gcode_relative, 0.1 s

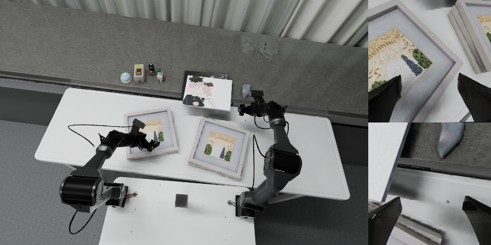R 445 -303 140, 55 17 -82, 14 -98 -10, 85. L 249 172 107, 40 -52 -76, -51 -81 29, 85. Camera -110 6 1001, 46 1 -89, 7 -100 2

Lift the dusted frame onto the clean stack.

T1 G91 G1 X-14.3 Y0.5 Z-3.4 A0.5 B0.4 C0.9 S85.4
T2 G91 G1 X0.6 Y-14.5 Z0.8 A0.3 B0.2 C-1.7 S85.2
